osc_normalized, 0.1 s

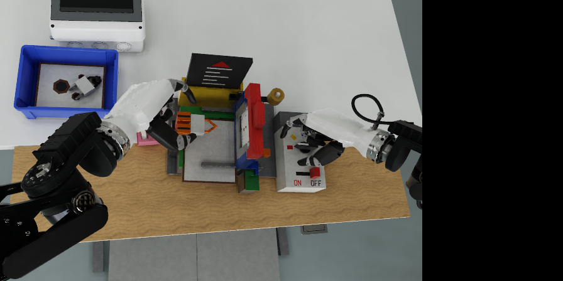R 337 -80 125, -43 75 -51, 84 54 8, 54, tips -114 106 153, -126 179 163, -106 114 121, -122 112 104, -143 110 95. L 360 131 224, -3 -91 -41, 100 -5 2, 52, tips 47 102 187, 50 188 197, 52 125 145, 71 129 131, 93 133 126. Camera 153 203 774, 29 -17 -94, -4 -98 17

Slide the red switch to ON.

[-0.011, -0.024, 0.000, -0.002, -0.037, 0.039, -0.32, 0.000, 0.000, 0.000, 0.000, 0.000, 0.000, 0.000, 0.000, 0.000, 0.000, 0.000, 0.000, 0.000, 0.000, 0.000, -0.017, 0.061, -0.002, 0.008, -0.009, -0.015, -0.21, 0.000, 0.000, 0.000, 0.000, 0.000, 0.000, 0.000, 0.000, 0.000, 0.000, 0.000, 0.000, 0.000, 0.000, 0.000]
